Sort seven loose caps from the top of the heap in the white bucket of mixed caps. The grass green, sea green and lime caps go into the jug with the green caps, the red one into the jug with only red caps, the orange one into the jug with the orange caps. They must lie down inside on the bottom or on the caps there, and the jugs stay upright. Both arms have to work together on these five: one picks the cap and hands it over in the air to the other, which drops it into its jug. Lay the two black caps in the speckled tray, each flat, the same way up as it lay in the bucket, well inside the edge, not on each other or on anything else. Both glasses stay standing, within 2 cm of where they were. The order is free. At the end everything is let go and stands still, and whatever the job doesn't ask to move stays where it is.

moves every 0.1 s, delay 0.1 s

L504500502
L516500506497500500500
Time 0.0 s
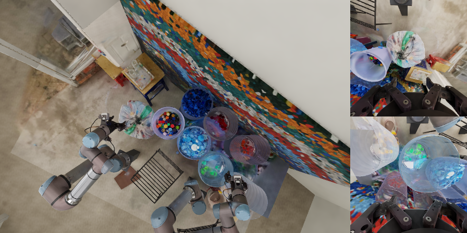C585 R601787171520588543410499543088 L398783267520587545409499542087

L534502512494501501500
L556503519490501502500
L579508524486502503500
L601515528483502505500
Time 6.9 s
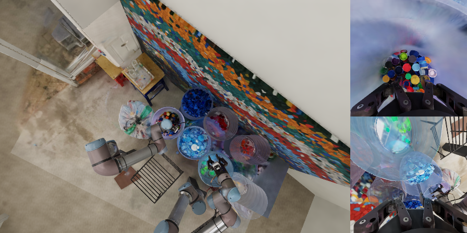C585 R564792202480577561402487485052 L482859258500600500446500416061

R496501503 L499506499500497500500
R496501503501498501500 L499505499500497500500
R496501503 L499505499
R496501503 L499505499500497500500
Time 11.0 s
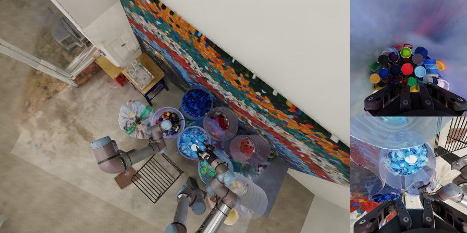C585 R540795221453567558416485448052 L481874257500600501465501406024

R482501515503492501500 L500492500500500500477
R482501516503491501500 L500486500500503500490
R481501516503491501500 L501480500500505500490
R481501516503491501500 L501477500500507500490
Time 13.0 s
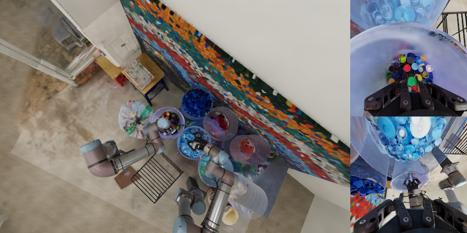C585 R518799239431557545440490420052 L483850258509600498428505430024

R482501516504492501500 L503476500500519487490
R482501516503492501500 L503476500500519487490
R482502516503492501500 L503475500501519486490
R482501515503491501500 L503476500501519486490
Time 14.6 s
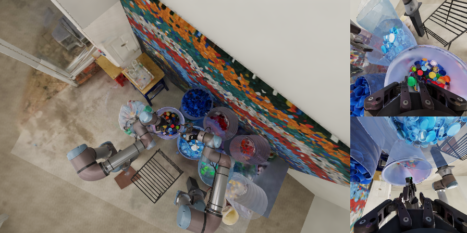C585 R502801252419550530463496407052 L486827259550586488414548483024

R493500506501497500500 L502475500507514484490
R493500506501497500500 L502475500507514484490
R494500506501497501500 L502475500507513484490
R494500506501497501500 L503475500507513484490
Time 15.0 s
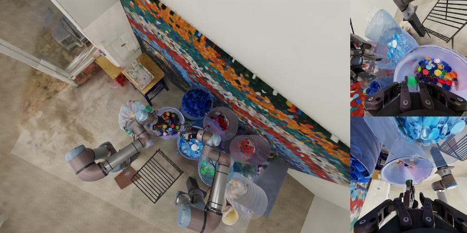C585 R500801253418550529465496406052 L486822260558580486419558495024

R494500506501497501500 L503475500507512484490
R494500505501497501500 L502475500507511485490
R495500504 L502481500505508489490
R495500504501498500500 L501482500504506490490
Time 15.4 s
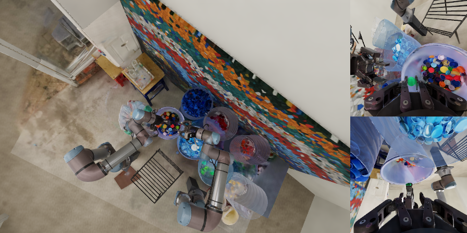C585 R499801255417549527468497405052 L487815260568572483428570507024

R496500504501498500500 L501483500502504491490
R496499504 L501484499501503492490
R496499504501498500500 L501484499501502492490
R496499504 L501485499500502493490
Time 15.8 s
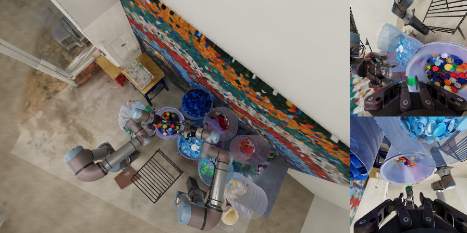C585 R497801256416548526469497405052 L488811260573567482434575512024

R496499504501498500500 L501486499500502493490
R496500504 L501487500500502494490
R497500503501498500500 L501489500500501495490
R497500503 L501490500500501495490
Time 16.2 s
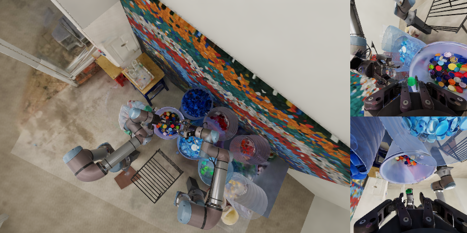C585 R496801256416548525470498404052 L488807260576562481439578513024

R498500502 L501491500500501496490
R498499502501498500500 L501492499500501496490
R498499502 L501493499500501496490
R498499502 L501493499500501497490
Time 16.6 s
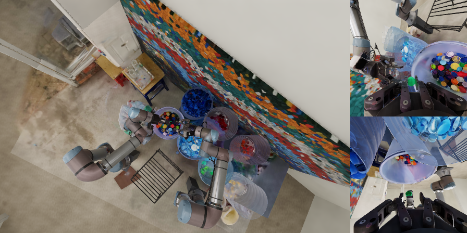C585 R496802257416548524472499404052 L488805260578560481442580513024

R499499502 L501495499
R498499502 L500497499
R498499502501499501500 L500498500
R497499503
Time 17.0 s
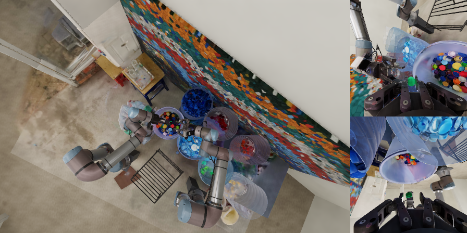C585 R495802257415548524473499404052 L488804260579558480443581513024

R497500503
R497500503501498500500
R497500503
R497499503
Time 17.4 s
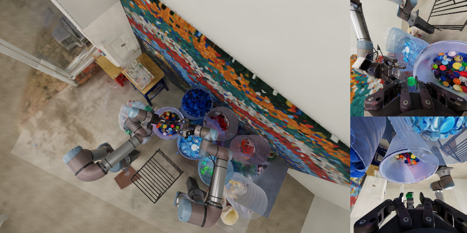C585 R495802258415547523473499404052 L488803260579558480444582514024

R497500503
R497500503500498500500
R497500503
R497500503
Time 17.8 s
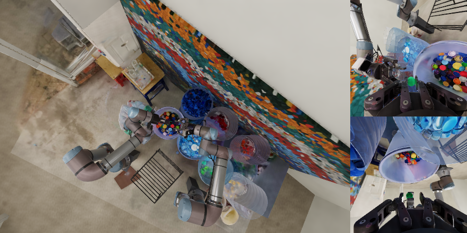C585 R494802258415547522475500403052 L488804260579558480444582514024

R498500503
R499499502
hold
hold
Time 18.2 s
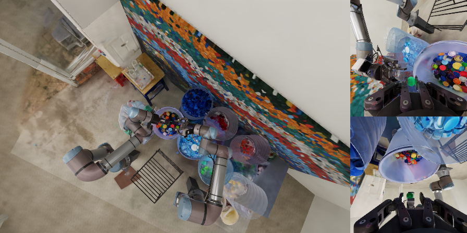C585 R493802259414547521476499403052 L488804260579558480444582514024

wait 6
R498502501
R495503503
R494504504
R493504505
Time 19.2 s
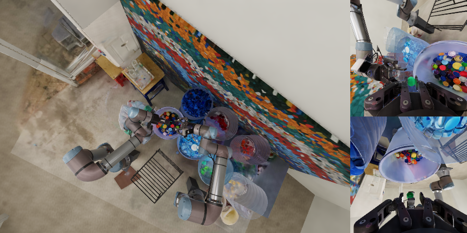C585 R493802259414547521476500403052 L488804260579558480444582514024

R493504505
R494502504
R494502503
R494502502
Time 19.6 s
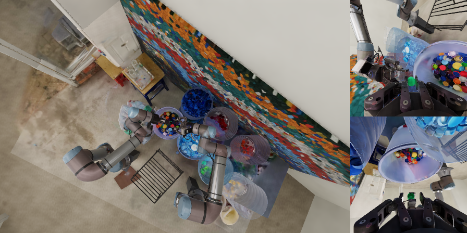C585 R491803261414547521476499403052 L488804260579558480444582514024

R495503502
R495503501
R495503501
R495503501
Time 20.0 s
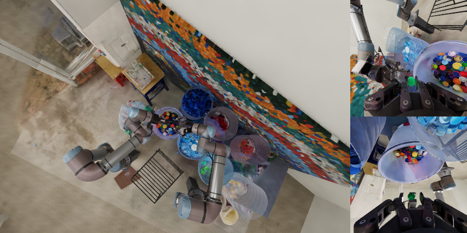C585 R490803261414547521476500403052 L488804260579558480444582514024

R495504500
R496504500
R497503500
R497503500
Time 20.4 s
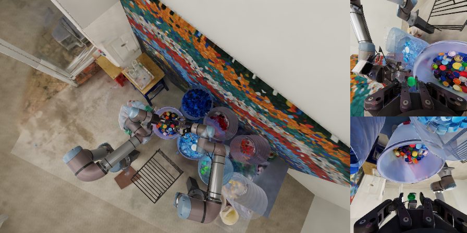C585 R489804261414547521476500403052 L488804260579558480444582514023

R497503500
R497503501
R496503501
R496503501
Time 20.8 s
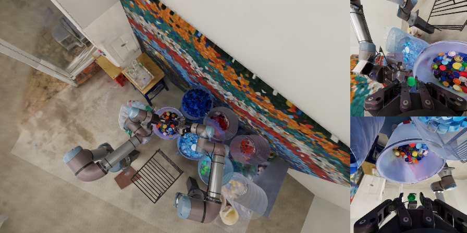C585 R488804261414547521476500403052 L488804260579558480444582514023

R496503500
R496503500
R497503500
R498502500500500500460
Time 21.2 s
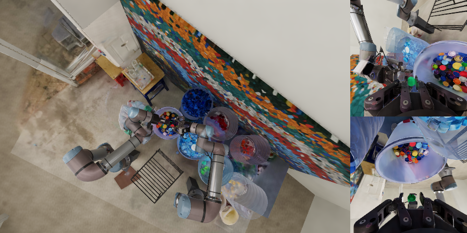C585 R487804262414547521476500403052 L488804260579558480444582514023

R498502500500500500460
R499502500500500500460
hold
R500501500500500500463
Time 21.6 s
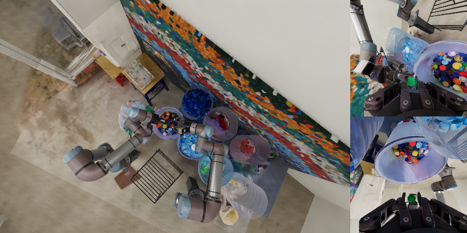C585 R487805262414547521476500403031 L488804261579558480444582514024

R500500500500500500476
R500500500500500500476
R500500500500500500476
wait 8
L500499499500500499522
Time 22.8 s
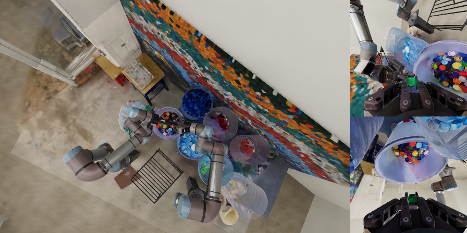C585 R487805262415547521476500403024 L488804261579558480444582514023

L500499499500500499522
L500499499500500499522
L499498499500500499522
L495495500500500500521
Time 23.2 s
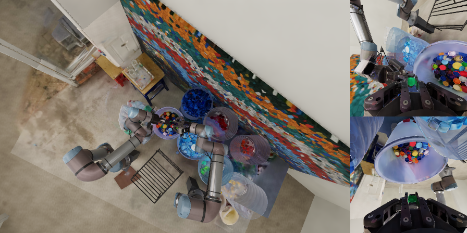C585 R487805262415547521476500403024 L488804260579558480444582514032

L490493502500500500505
L486490504
L483488505
L487489504
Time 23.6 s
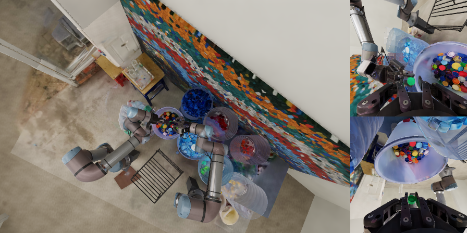C585 R487805262415547521476500403024 L486803261579557480444582513045

L491491503
L495494502
L497496501
L499497501
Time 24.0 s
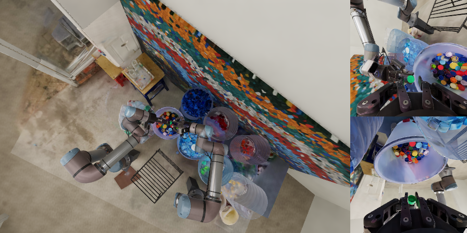C585 R487805262414547521476500403024 L484801261579557480444582513045

L499498501
hold
hold
hold
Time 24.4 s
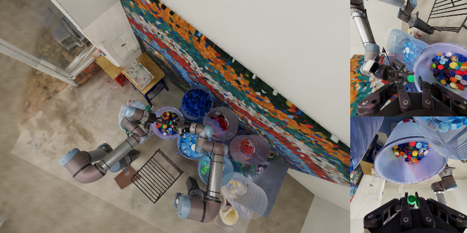C585 R487805262414547521476500403024 L484800262579557480444582514045

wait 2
R507499498500501499490
R527497494499504496490
R557493484497509490490
R592490470494515484490
R624488451491521477490
R605490456492518481490
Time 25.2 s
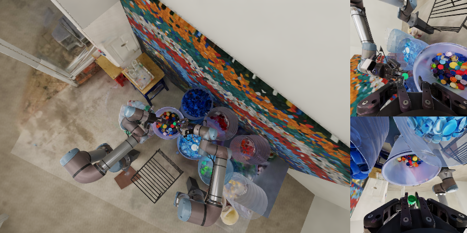C585 R499803259419553526470500405024 L484800262580557480444582514045

R621490436489521477490
R588493448491516483490
R606493425487520479490
R618493399484525476490
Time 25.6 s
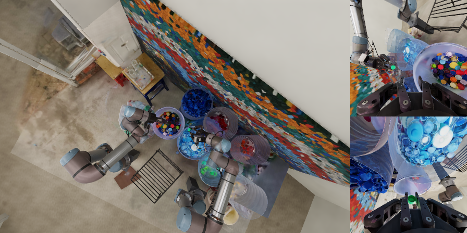C585 R526800246435569533454500411024 L484800262580557480444582514045

R596495413486521480490
R602496389483524478490
R572499415487518484490
R575500394483521482490
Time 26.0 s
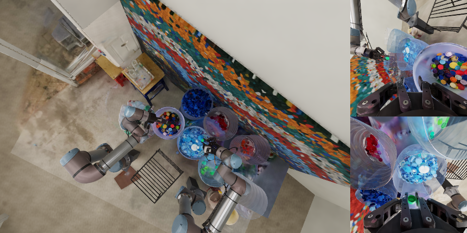C585 R551799225455583534439500421024 L484800262580557480444582514045

R571501378480523481490
R555501398484519485490
R550502389482521484490
R540503391482520486490
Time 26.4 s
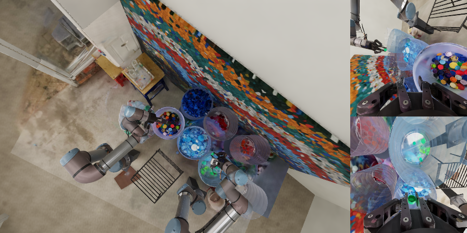C585 R568798200474592528426500433024 L484800262580557480444582514045

R532503397483518487490
R522503416486515490490
R513503442490510493490
R506502465494506496490
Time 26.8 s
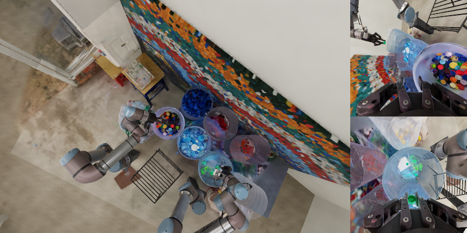C585 R576799178487597520417500444024 L484800262579557480444582514045

R503502482496503498490
R501502491
R500502495
R500502497
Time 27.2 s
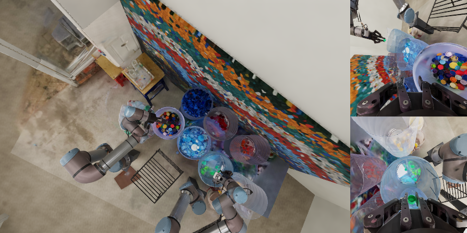C585 R578799170491598515415500448024 L484800262579557480444582514045

R500501498
hold
hold
hold
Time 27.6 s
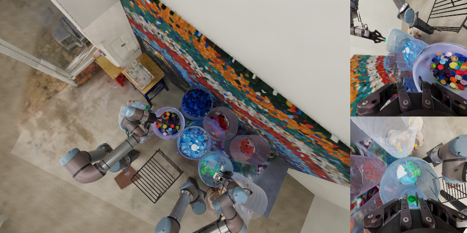C585 R578799169491599514415500448024 L484800262579557480444582514045

hold
R500505501494500496490 L501506499501500502509
R501510500488500492490 L502511499501500505509
R501515500481500488490 L502517498502500507509
R501518499477500486490 L503520498502500509509
R502519499475500484490 L503522498503500510500
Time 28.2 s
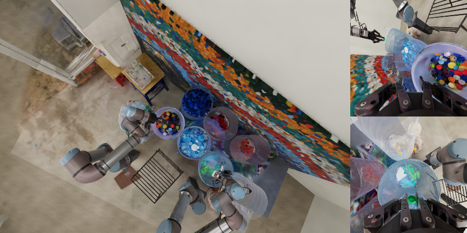C585 R578802169496600506414499448024 L484802261578560481442580514052

R502519500475500484490 L503522498503500511500
R502519500474500483490 L503522498503500511500
R502519500474499483490 L503522498503500512500
R502519500474499483490 L503523498503500512487
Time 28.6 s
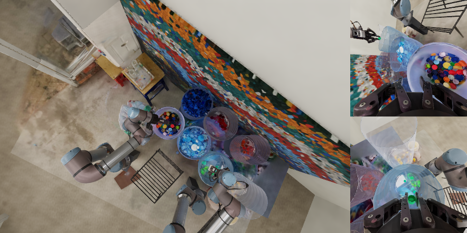C585 R578806168507599487414499449024 L484807261573566482436575515054

R502519500474499483490 L503523498503500512487
R501514500480499487538 L503524498503500513487
R501509501487500491538 L503524499503500513490
R500504501493500494538 L503524499503500513495
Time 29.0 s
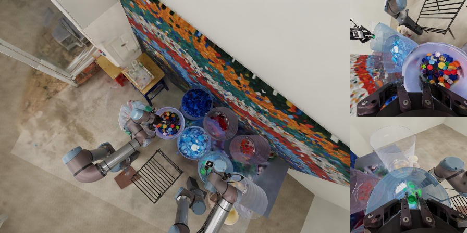C585 R579811168521591464414499448023 L485813260565575484428567517044

R500501501496500497538 L503524499504500514500
R500495502505500502528 L503524498504500514500
R499490502512500507514 L503524498504500514500
R499485503519500511500 L503524498503500514500
